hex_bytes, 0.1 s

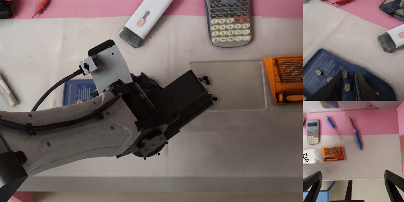R 360 532 281, 0 87 48, 100 2 -2, 98. L -90 806 310, -35 69 64, 87 -3 50, 21. Camera 835, -3 94 34, 100 3 0

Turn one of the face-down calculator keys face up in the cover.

8008008008008008000007EA7FC81980F7FB811CB5
